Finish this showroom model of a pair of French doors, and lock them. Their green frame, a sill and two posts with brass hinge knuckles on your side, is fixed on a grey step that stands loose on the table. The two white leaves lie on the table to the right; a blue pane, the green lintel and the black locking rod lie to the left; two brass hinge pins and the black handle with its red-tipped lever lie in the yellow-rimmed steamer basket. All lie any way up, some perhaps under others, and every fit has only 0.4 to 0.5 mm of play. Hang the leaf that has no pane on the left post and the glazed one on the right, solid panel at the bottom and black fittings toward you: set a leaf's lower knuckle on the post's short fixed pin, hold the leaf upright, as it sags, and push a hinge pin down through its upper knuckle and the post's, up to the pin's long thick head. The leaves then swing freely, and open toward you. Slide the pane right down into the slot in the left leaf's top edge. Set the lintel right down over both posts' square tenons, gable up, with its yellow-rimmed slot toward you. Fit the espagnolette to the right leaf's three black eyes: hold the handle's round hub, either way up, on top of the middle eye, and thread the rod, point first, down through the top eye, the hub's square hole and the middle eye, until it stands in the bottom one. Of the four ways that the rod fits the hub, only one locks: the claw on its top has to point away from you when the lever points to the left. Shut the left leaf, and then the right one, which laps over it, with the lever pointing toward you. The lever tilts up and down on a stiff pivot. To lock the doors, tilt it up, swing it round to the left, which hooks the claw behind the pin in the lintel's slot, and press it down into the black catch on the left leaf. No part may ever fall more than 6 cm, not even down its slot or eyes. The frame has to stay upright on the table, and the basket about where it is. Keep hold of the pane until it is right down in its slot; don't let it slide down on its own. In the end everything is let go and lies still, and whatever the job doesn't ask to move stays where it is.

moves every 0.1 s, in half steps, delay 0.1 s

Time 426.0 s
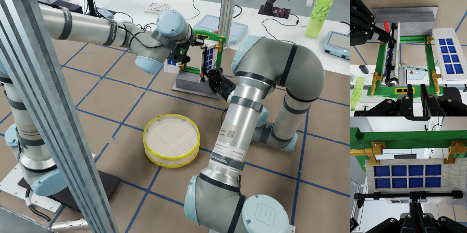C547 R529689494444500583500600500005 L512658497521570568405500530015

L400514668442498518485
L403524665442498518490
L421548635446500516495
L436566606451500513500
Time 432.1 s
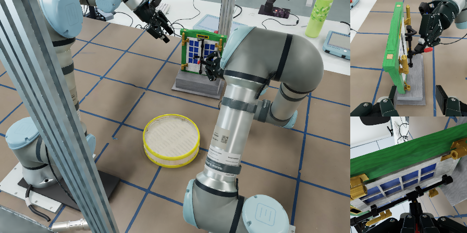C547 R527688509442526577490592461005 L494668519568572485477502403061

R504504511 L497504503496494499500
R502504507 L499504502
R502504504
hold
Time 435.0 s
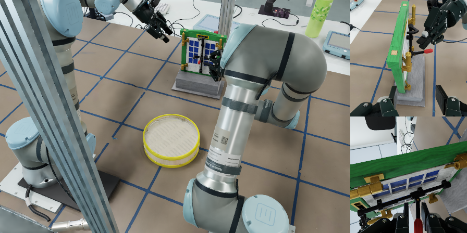C547 R531685507449529581501595467020 L494669520569571486480500402060

R490480484512510474504
R492488491505504486505
R495496496504502493505
R497498497501500496505
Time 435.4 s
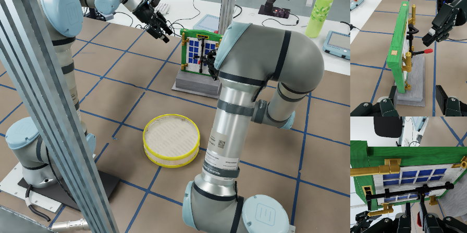C547 R530682504457530586512596473019 L494669520569571486480500402060

hold
hold
hold
hold
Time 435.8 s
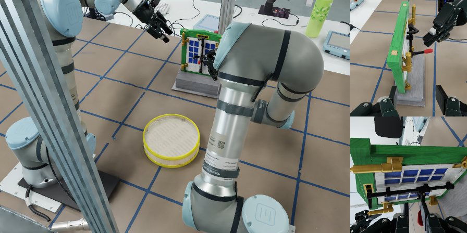C547 R529682504458530586514595474022 L494669520569571486480500402060

hold
R487502502499502502500
R478504504499504502500
R466504508499516502500
R462504509500526500500
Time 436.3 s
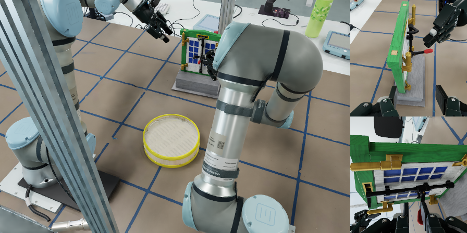C547 R528682504458530586513595473022 L494669520569571486480500402060

R461504514500534500500
R461502517502540501500
R463502518502544501500
R465502522502544501500
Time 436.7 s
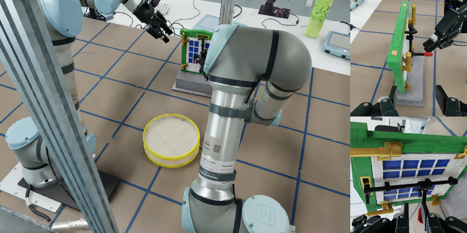C547 R523682505470530590510595471022 L494669520569571486480500402060

R466500526502546501500
R469500529500546500500
R471500533500546500500
R474500536500546500500
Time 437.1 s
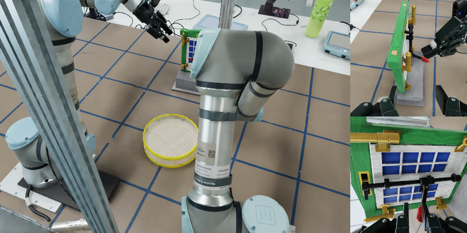C547 R519682509489530595504595470022 L494669520569571486480500402060

R477500538500544500500
R481500539502544501500
R484500539502540501500
R488500538502538501500
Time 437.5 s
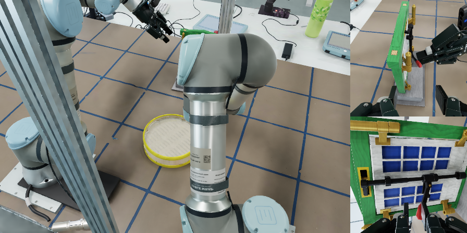C547 R516682513505530595499595470022 L494669520569571486480500402060

R492502533500532500500
R495502530500528500500
R497502524500522500500
R498502520500518500500
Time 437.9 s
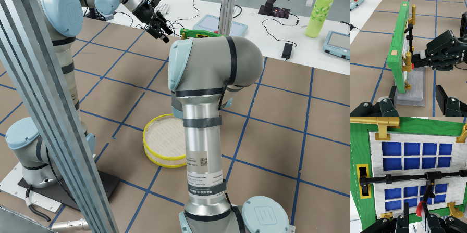C547 R515682517518530594495595471022 L494669520569571486480500402060

R499502513500512500500
R498502509500508500500
R499502504
hold
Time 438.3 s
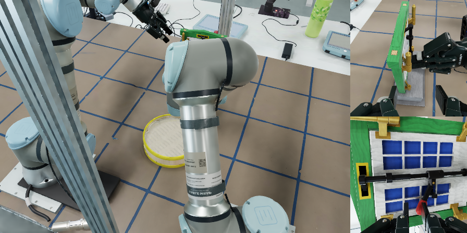C547 R515682519523530592493595471022 L494669520569571486480500402060

hold
hold
hold
hold
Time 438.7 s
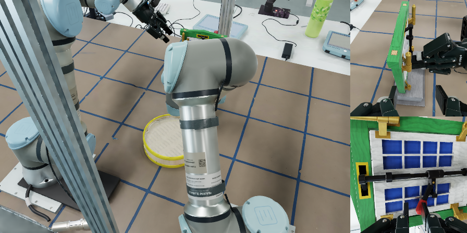C547 R515682519524530592493595471022 L494669520569571486480500402060

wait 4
R500500503
R500500506
R499500507
R499500507
R500500506
R499500504
R500508503
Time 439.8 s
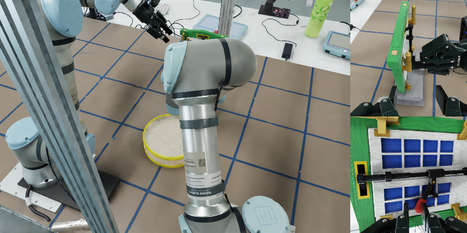C547 R515682520524530592493595471022 L494669520569571486480500402060

R500514503
R500522500
R500526500
R500528500
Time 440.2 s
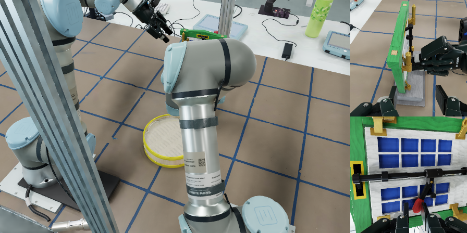C547 R515684520524530592493595471022 L494669520569571486480500402060

R500530500
R501528498
R501526498
R501522498
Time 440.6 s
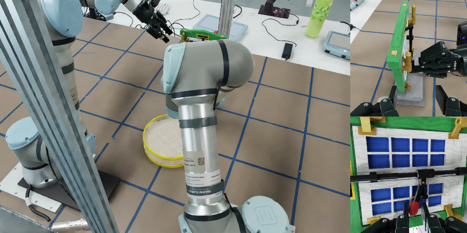C547 R515687520524530592493595471022 L494669520569571486480500402060

R501520498
R500516500
R500514500
R500510500
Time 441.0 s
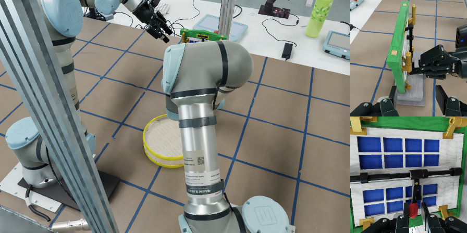C547 R515690520524530592493595471022 L494669520569571486480500402060

R500506500
R499498492
R498490485
R492482464
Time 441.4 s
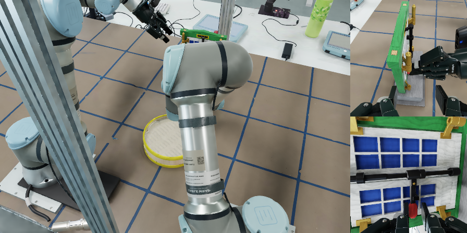C547 R515691520524530592493595471022 L494669520569571486480500402060

R487472446
R481464430502500501538
R479462421502500501538
R481464425502500501538
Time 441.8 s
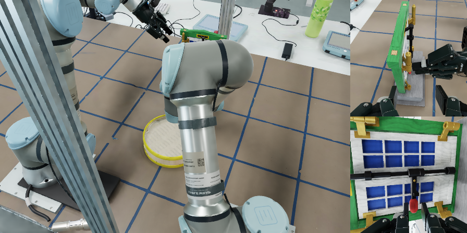C547 R513688515524530592493595471022 L494669520569571486480500402060

R483468432500500500538
R488476453500500500525
R494484468500500500509
R497490482
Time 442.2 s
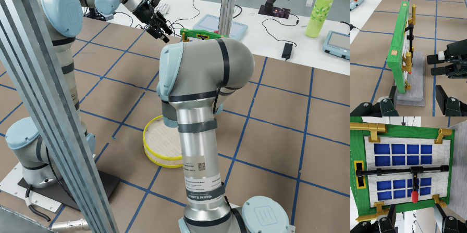C547 R511685507524530592493595471060 L494669520569571486480500402060

R498494490
R500494494
R498496496
R500496497
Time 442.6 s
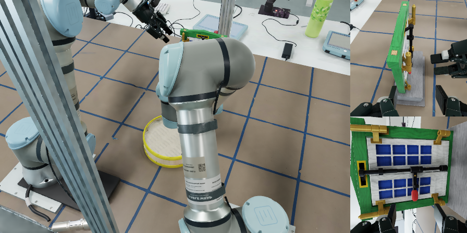C547 R511684505524530592493595471060 L494669520569571486480500402060

hold
hold
hold
hold
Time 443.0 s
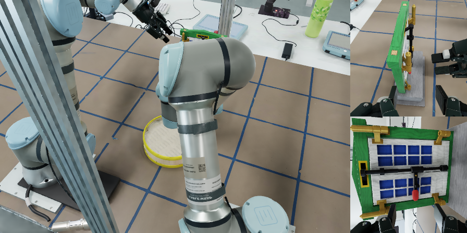C547 R511684505524530592492595471060 L494669520569571486480500402060

hold
hold
hold
hold
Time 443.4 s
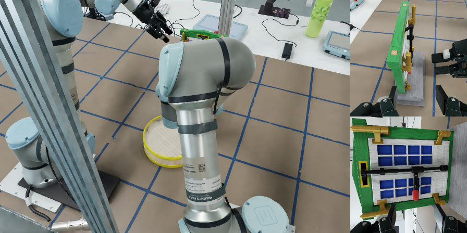C547 R511684505524530592492595471060 L494669520569571486480500402060

hold
hold
hold
hold
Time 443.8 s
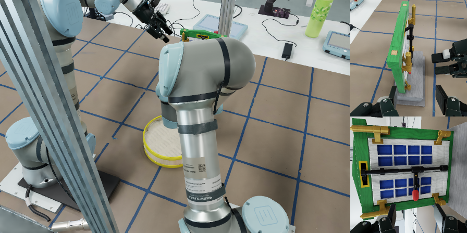C547 R511684505524530592492595471060 L494669520569571486480500402060

hold
hold
hold
hold
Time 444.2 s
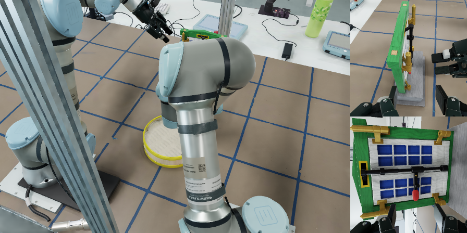C547 R511684505524530592492595471060 L494669520569571486480500402060

done
